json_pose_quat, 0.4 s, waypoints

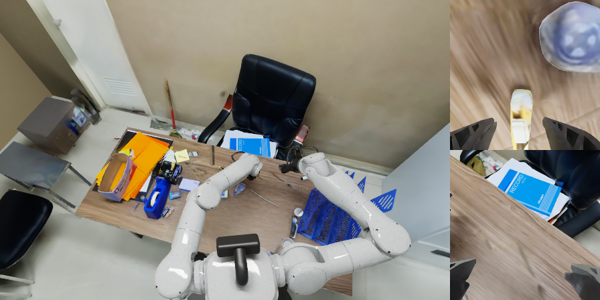R 463 -299 247, 55 14 -82, 28 -96 2, 79. L 543 -50 36, 29 23 -93, -79 61 -9, 39. Camera -91 33 1284, 54 -3 -84, -8 -100 -2
{"right": {"position": [0.463, -0.299, 0.247], "rotation": [0.032, -0.944, -0.138, -0.297], "gripper": 0.079}, "left": {"position": [0.543, -0.050, 0.036], "rotation": [0.183, -0.439, 0.879, 0.041], "gripper": 0.039}}

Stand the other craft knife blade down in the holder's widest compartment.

{"left": {"position": [0.544, -0.049, 0.015], "rotation": [0.176, -0.443, 0.878, 0.040], "gripper": 0.040}}
